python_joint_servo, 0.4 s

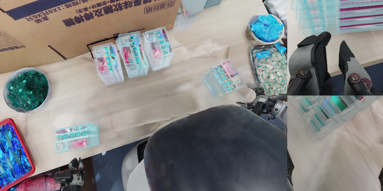R joints -128 -37 105 -65 -105 -13 -70, 223 -473 74, 72 63 -31, 67 -49 56, 102. L joints 143 -59 -100 -89 72 -19 43, 163 401 53, 91 -26 -33, -27 -96 1, 8. Camera 193 54 1024, 18 -6 -98, -31 -95 0
right.servo_j([-2.230, -0.638, 1.827, -1.141, -1.824, -0.221, -1.224])
right.gripper.move(0.102)
left.servo_j([2.494, -1.028, -1.746, -1.553, 1.261, -0.326, 0.745])
left.gripper.move(0.008)

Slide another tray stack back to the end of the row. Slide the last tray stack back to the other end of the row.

right.servo_j([-2.050, -0.583, 1.720, -1.002, -1.872, -0.217, -1.300])
right.gripper.move(0.103)
left.servo_j([2.466, -0.991, -1.765, -1.498, 1.247, -0.363, 0.764])
